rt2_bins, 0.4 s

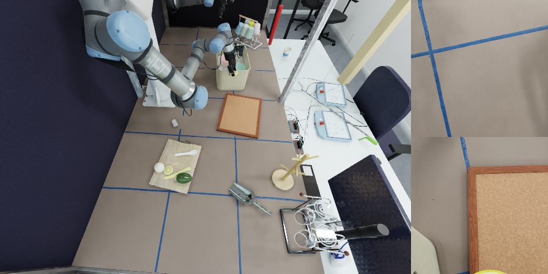R 568 17 236, 32 -8 -94, -22 -98 1, 59. L 467 690 317, 0 0 -100, -21 -98 0, 87. Camera 425 -1094 1037, -3 56 -83, 100 6 0

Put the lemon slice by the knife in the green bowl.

0 144 198 134 129 127 149 124 128 128 128 128 128 128 0
